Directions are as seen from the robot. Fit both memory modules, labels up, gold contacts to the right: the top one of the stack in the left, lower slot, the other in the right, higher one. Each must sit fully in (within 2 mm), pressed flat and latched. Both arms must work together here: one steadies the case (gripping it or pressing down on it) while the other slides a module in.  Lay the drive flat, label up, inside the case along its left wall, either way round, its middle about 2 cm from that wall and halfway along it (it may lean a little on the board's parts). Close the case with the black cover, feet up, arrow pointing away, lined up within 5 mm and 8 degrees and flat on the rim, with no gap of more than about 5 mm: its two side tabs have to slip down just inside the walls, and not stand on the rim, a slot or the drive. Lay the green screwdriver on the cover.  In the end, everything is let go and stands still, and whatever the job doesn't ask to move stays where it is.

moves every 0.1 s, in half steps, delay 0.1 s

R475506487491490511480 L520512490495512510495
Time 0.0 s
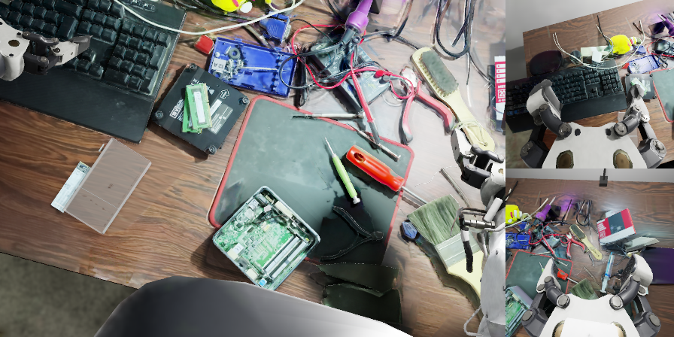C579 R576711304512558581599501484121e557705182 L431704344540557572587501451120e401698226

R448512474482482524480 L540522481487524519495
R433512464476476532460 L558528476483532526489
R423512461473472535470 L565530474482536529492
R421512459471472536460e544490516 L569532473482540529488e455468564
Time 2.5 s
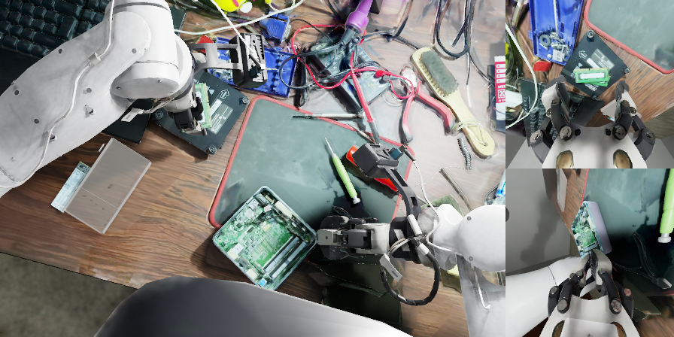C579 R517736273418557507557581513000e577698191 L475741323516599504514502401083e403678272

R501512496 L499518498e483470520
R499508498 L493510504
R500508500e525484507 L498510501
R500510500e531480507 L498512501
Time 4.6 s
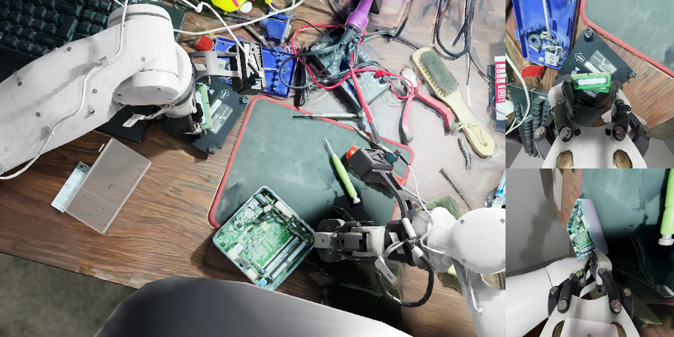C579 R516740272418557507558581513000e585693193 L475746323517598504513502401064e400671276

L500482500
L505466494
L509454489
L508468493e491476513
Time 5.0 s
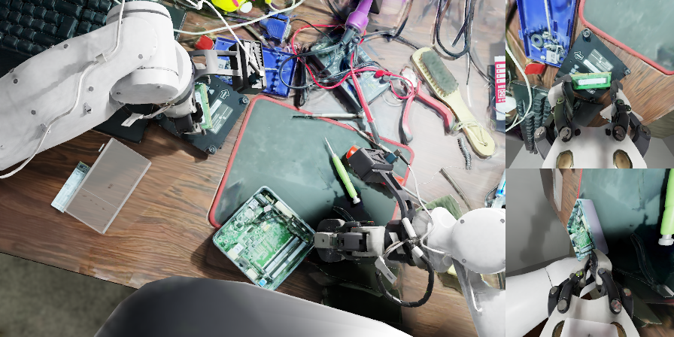C579 R516740272418557507558581513000e585693193 L475742321517599503513501401064e399670277

L502488499e493480511
L497498503
hold
hold
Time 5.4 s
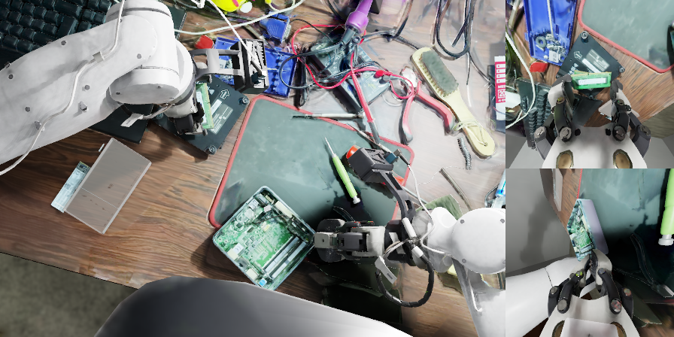C579 R516740273418557507558581513000e585693193 L475739321517599504512502401064e398668278

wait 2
R498500501
R498502499
R498506499
R499508498e507496502
R500508500e507496504
R502506499
R502508499
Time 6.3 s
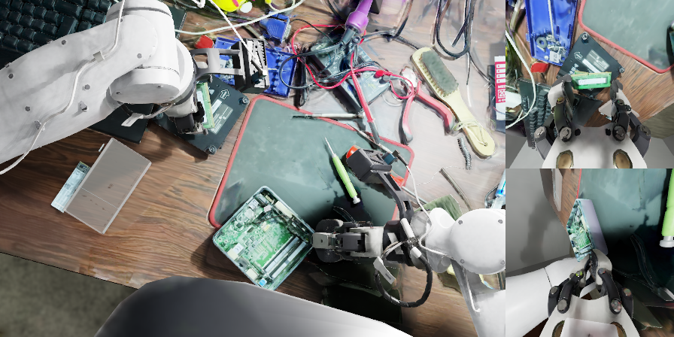C579 R516741272418557507557581513000e586692193 L476739321517599504512502401064e398667278

R502510499
R502512499
R502510499
R501510498
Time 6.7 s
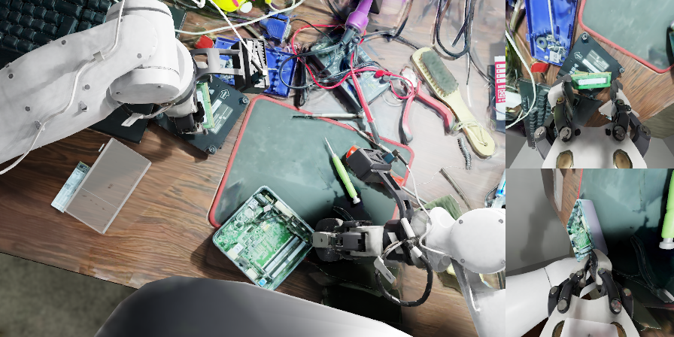C579 R516741273418556507557581514000e586692193 L476739321517599504512502401064e399667278

R501510498
R501510498
R501510498
R503508497
R503508497
R501510498 L517498468504518505490
R501510498 L533496436505536509490
R501510498 L551494407506550513490
R501510498 L554492402507556515490e535484525
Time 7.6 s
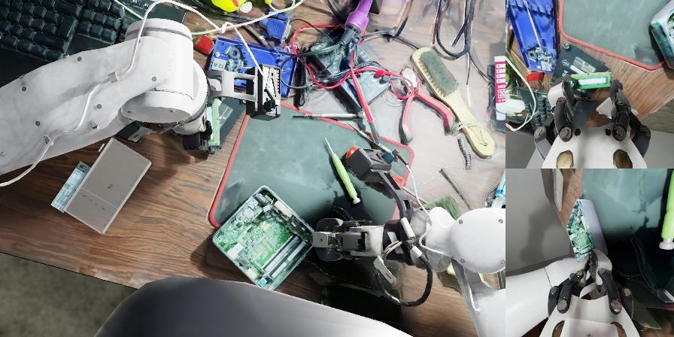C579 R516741273418556507557581514000e586692193 L479739313513599504496504400064e401667279

R503510497 L558494395507558515490e547480532
R503510497 L553496400509558516490
R501510498 L555504398509560516490
R501512498 L556508395508560514490
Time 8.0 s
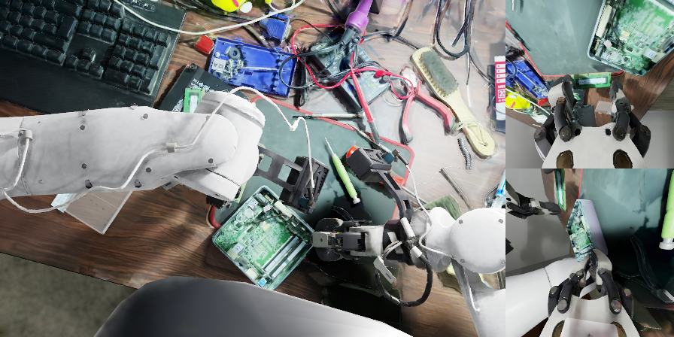C579 R516741273418556507557581514000e586692193 L490738293504600506457507410064e410666283

R501512498 L547510413506550513490e575482521
R503512497 L537508430505540509490e572470522
R503510497 L522504462506526506490
R503510497 L515504473504516505490
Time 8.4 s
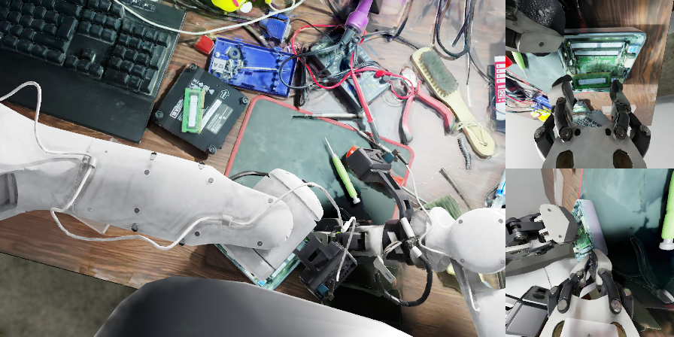C579 R516741273418556507557581514000e586692193 L499740276499600509430505429064e424664286

R503510497 L507502489503508503490e522482510
R503510497 Le513480509
R503510497 L500498506
R503512497
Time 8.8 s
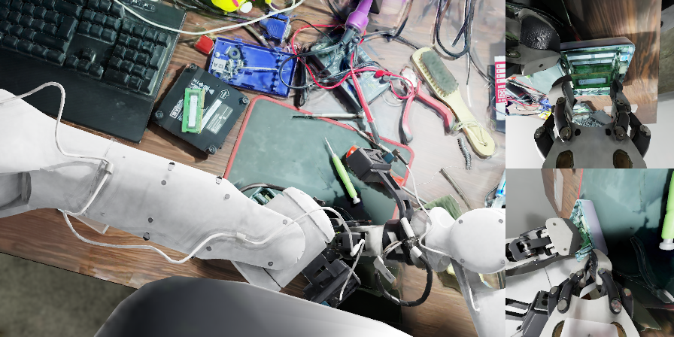C579 R516741273418556507557581514000e586692193 L500740274497599511426505433064e428661287

R503512497
R503512497
R503510497
R503510497
R503510497 L499504498
R503510497 L501506498502502499490
R503510497 L501508498501504498490e510472512
R503510497 L500508494e513462517
R503510497 L499506502
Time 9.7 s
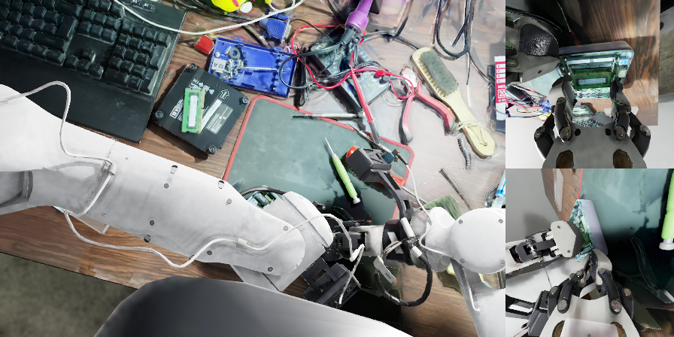C579 R516741273418556507556581514000e586692193 L501741273499599511426506433064e429660288

R503510497 L502508499
R503510497 L501504498e517470509
R503510497 L499502496e519460513
R503510497 L498498499
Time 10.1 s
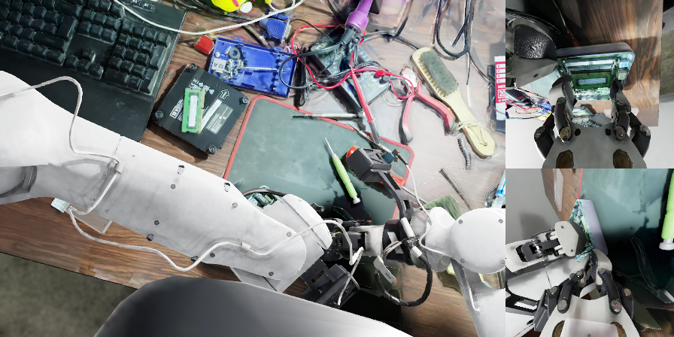C579 R516741273418556507556581514000e586692193 L501743272499599511426506433064e431655290

R503510497 L495498497
R503512497 L495498497e508480506
R503512497 L497500497e508480506
R503510497
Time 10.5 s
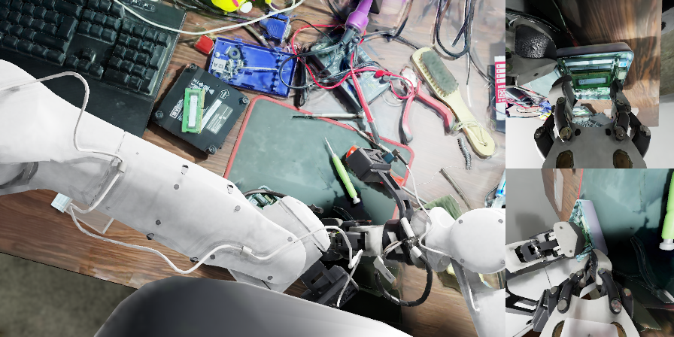C579 R516741273417556507556581514000e586692193 L500742273499599512426507434060e433651291

R503512497 L496502495501502502492
R503514497
R503514497
R503512497
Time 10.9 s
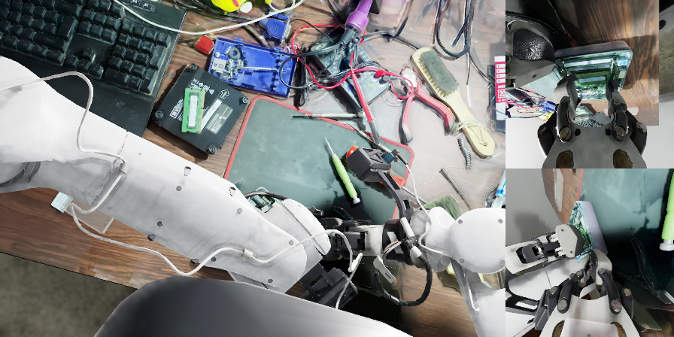C579 R515741273417556507556581514000e586692194 L500742272498599512425507434049e433650291

R503510497 L500500500
R503510497
R503510497
R503508497
R503508495
R503508495 L500496500
R503508497 L500492500
R503510497 L502494499491488498487
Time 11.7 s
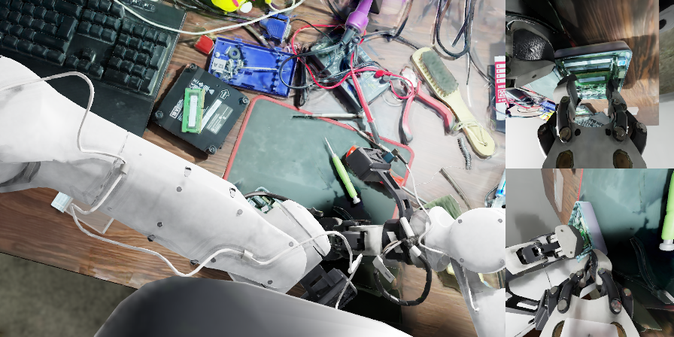C579 R515741273418556507557581513000e586692194 L500742272498599512425507435049e433650292

R503512495 L504498499485478498487e499480504
R503514495 L506502500482472497491e499480504
R503514497 L506500505485474498500
R503514497 L503502503491484498500
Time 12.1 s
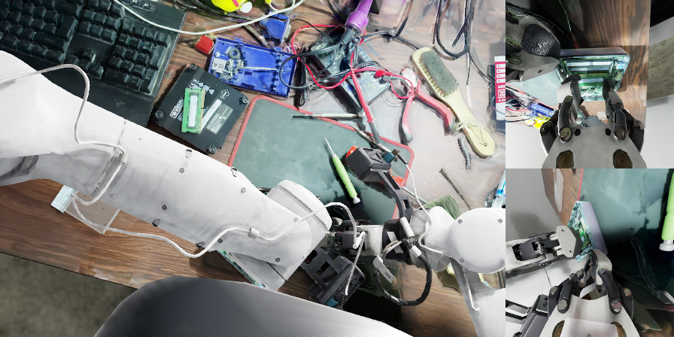C579 R515741273417556507556581514000e586692194 L501742271498600502435500424037e433647292

R505512494 L503504503498494499500
R505510494 L501504498
R505510494
R505510494
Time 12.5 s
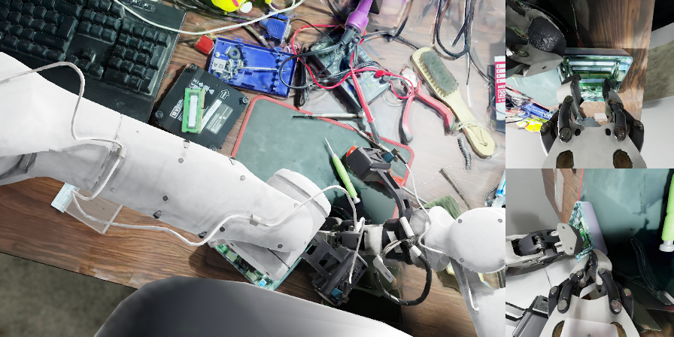C579 R515741273417556507556581514000e586692194 L501742271499600499439499421036e432648292

R505512494
R505512494
R505514494
R505514494
R505516494
R505516494 L500504500
R505514494 L501506502499500498500
R505514494 L500506500501502498500
R505512494 L498506501502504499500
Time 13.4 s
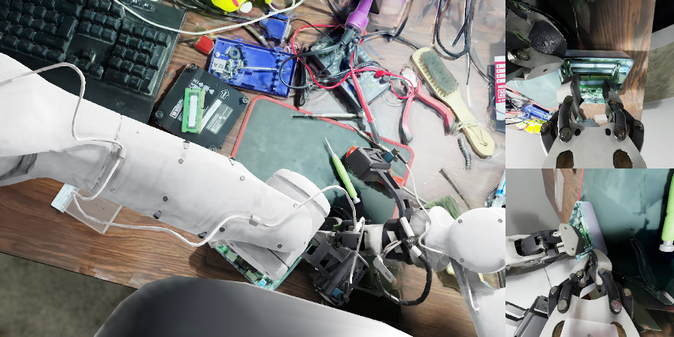C579 R515741273417556507556581514000e586692194 L502743271500600499439500421036e432648292

R505512494 L497506497500506500500
R505512494 L499506496500508500500e509490502
R505510494 L499508496500508500500e511490501
R505510494 L499506498501506502500
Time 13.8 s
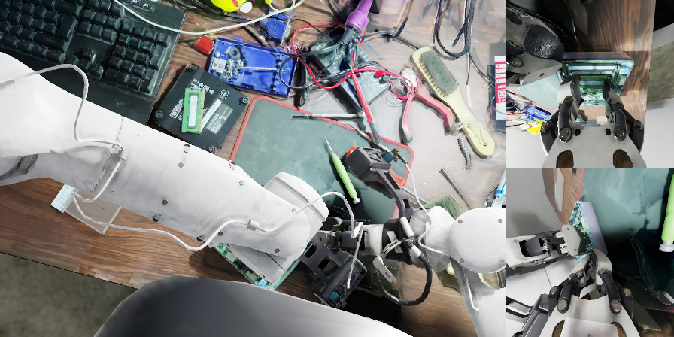C579 R515741273417556507556581514000e586692194 L502744271501600500435500424036e433648292

R505510494
R505510494
R505512494
R505512494
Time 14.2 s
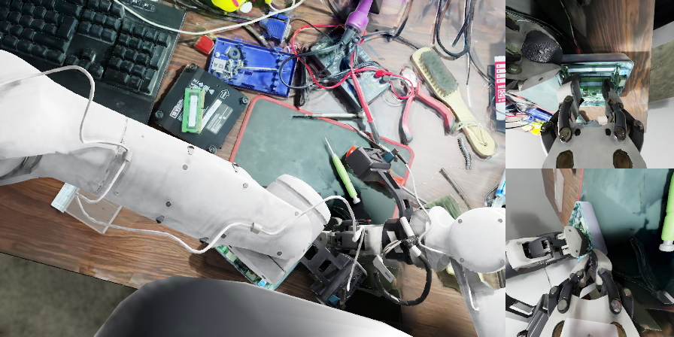C579 R515741273417556507556581514000e586692194 L502744271500600500434500425036e434647292

R505514494
R505514494
R505514494
R505514494
R505514494 L498498501
R505514494 L498494501
R505514494 L497490503500504500500
R505514494 L495488506
R505514494 L491492513500504500500
R505514494 L490494514
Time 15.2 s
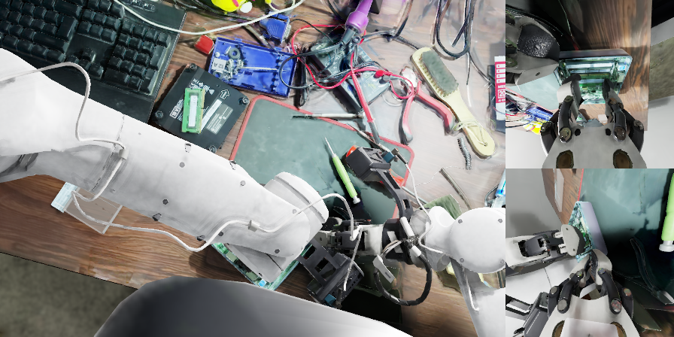C579 R515741273417556507556581514000e586692194 L500743271499600499432499426036e433646293

R505514494 L491496513
R505512494 L495496510
R505512494 L493496511
R505512494 L493496511
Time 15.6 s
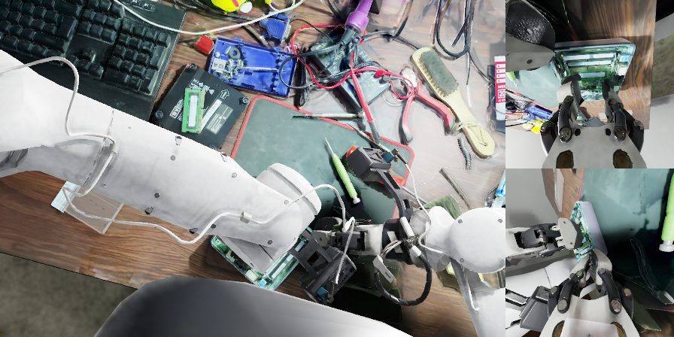C579 R515741273417556507556581514000e586692194 L498743273499600499432499427036e431645293

R505512494 L495498510
R505512494 L497498505
R505512494
R505510494 L504496501
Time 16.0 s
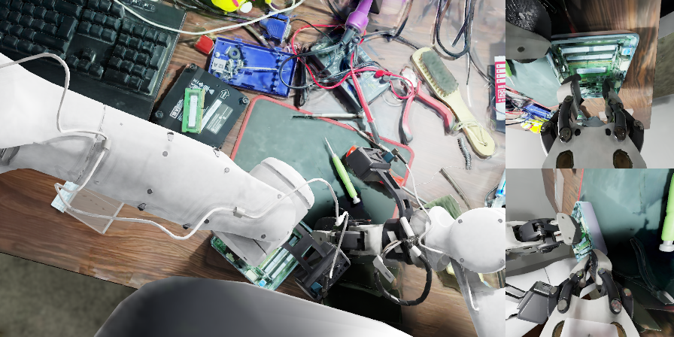C579 R515741273417556507556581514000e586692194 L496743275499600499432499427036e429645293

R505510494 L504496501
R505510494 L504496501
R505512494 L504498501
R505512494
R505512494
R505514494
R505514494 L500502500
R505514494 L502506499
R505514494 L501510498501500498500
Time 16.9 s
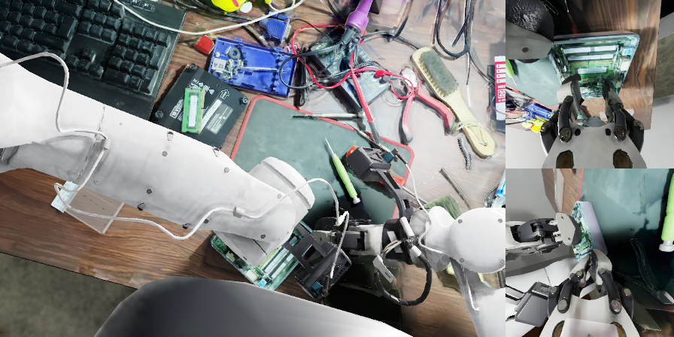C579 R515741273417556507556581514000e586692194 L497743275500600500432500427036e429645293

R505514494 L501512496
R505514494 L498510494
R505514494 L499508496
R505514494 L501506496
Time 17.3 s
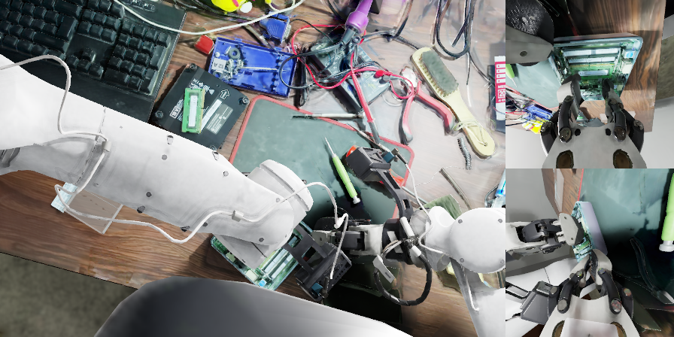C579 R515741273417556507556581514000e586692194 L498744275501600500432501427036e429645293

R505514494 L503504495
R505514494 L503504495
R505514494 L503502495
R505514494 L502502493
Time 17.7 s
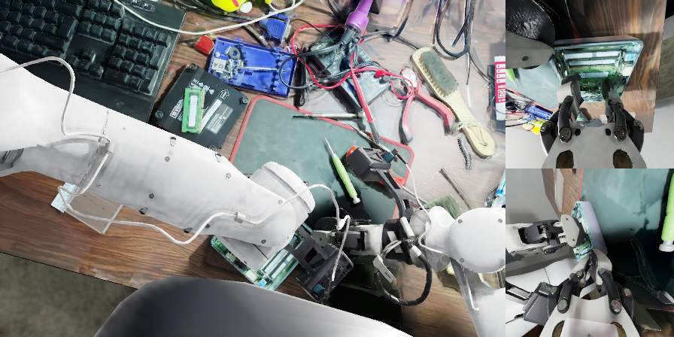C579 R515741273417556507556581514000e586692194 L498745274501600500432501427036e430646293

R505514494 L503502495
R505514494 L501502496
R505514494 L501502496
R505512494 L503502495
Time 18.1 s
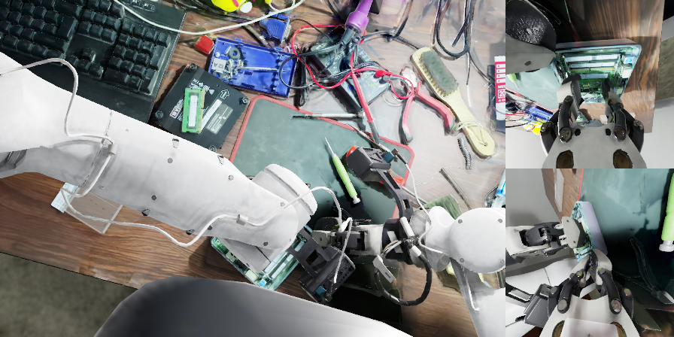C579 R515741273417556507556581514000e586692194 L499745274501600500432501427036e430646293

R505512494 L502502493
R505512494 L501502496
R505512494
R505512494
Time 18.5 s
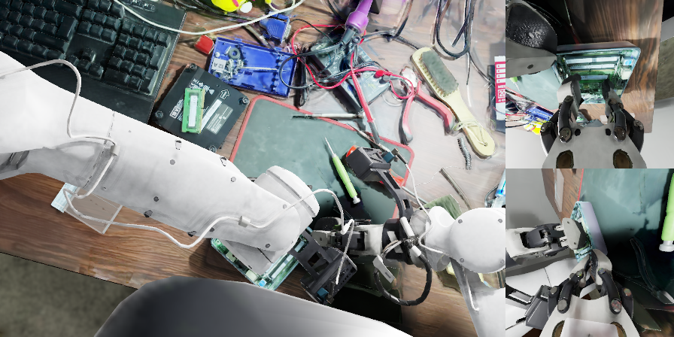C579 R515741273417556507556581514000e586692194 L499745273501600500432501427036e431646293

R505512494
R505512494
R505512494
R505510494
R505510494
R505510494 L501500496
R505512494 L501500496
R505512494 L503500495
R505514494 L503500495
R505514494 L505502494
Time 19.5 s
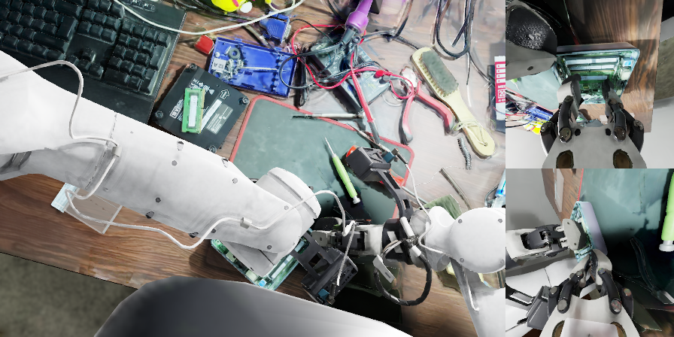C579 R515741273417556507556581514000e586692194 L500745273501600501432501427036e431646293

R505514494 L505502494
R505514494 L504502493
R505514494 L504502493
R505514494 L504500493
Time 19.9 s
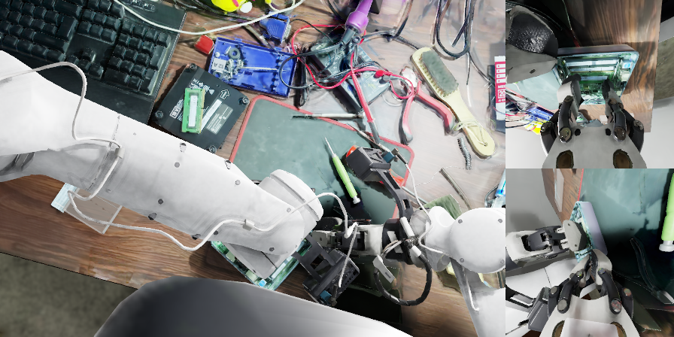C579 R515741273417556507556581514000e586692194 L500745273500600501432501427036e432647293

R505514494 L506500492
R505514494 L506502492
R505514494 L507502489
R505512494 L505502490
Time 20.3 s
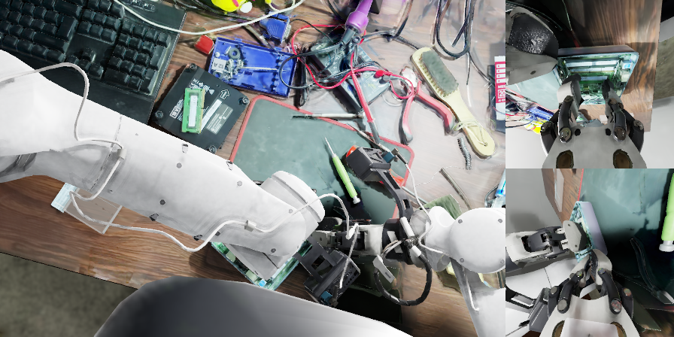C579 R515741273417556507556581514000e586692194 L500745273500600501432501427036e433647292

R505512494 L505500490
R505512494 L505502490
R505512494 L506502492
R505512494 L506502492
R505510494 L505500490
R505510494 L505500490
R505510494 L506502492
R503510495 L505496490
R503512495 L505492490
R503512495 L507490488
R503512495 L508490491
